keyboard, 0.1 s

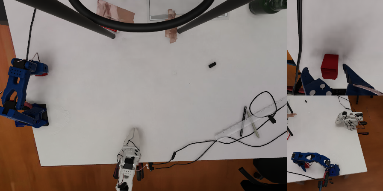R -406 724 -102, -8 95 -30, 100 8 0, 66. Camera 751, 0 96 -27, 100 0 0

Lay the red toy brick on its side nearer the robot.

> a6 w1 x29
